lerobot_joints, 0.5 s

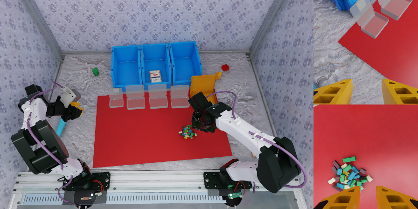R joints 31 73 48 -51 8 46, 223 -196 85, 27 1 -96, -26 -96 -8, 17. L joints 30 85 59 -54 44 76, 297 352 130, 46 -53 -71, -75 -66 1, 33. Camera -169 -5 950, 50 0 -86, -1 -100 -1
{"right_j1.pos": 30.7, "right_j2.pos": 72.7, "right_j3.pos": 48.4, "right_j4.pos": -51.4, "right_j5.pos": 7.7, "right_j6.pos": 45.6, "right_grip.pos": 18, "left_j1.pos": 30.1, "left_j2.pos": 85.2, "left_j3.pos": 59.4, "left_j4.pos": -54.3, "left_j5.pos": 44.4, "left_j6.pos": 76.2, "left_grip.pos": 35}

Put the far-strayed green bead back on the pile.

{"right_j1.pos": 4.9, "right_j2.pos": 62.9, "right_j3.pos": 44.5, "right_j4.pos": -45.3, "right_j5.pos": -5.7, "right_j6.pos": -3.6, "right_grip.pos": 18, "left_j1.pos": 30.1, "left_j2.pos": 85.2, "left_j3.pos": 59.4, "left_j4.pos": -54.3, "left_j5.pos": 44.4, "left_j6.pos": 76.2, "left_grip.pos": 35}
